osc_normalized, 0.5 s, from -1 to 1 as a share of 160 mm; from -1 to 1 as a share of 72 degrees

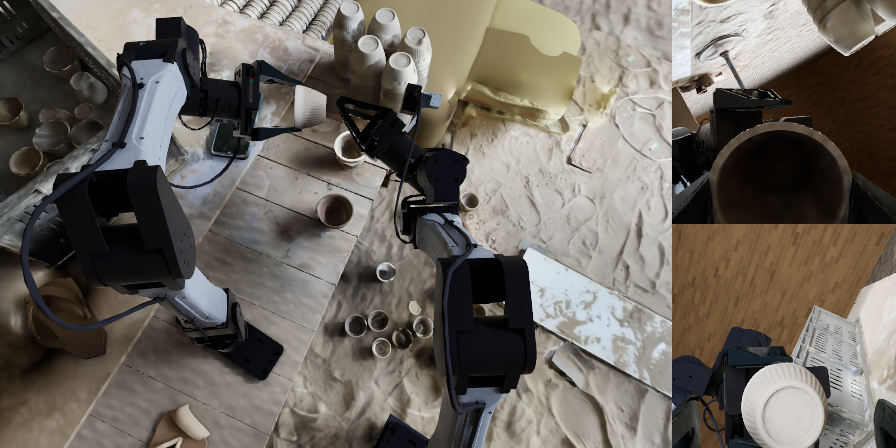R 389 204 213, 9 97 23, 38 17 -91, 87. L 348 280 212, 60 -71 -37, 78 41 47, 68. Camera 48 13 785, 28 17 -94, 53 -85 0

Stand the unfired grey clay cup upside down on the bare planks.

[0.001, -0.001, 0.003, 0.001, 0.001, 0.002, -0.75, -0.002, 0.002, -0.001, -0.001, 0.001, 0.002, -0.31]
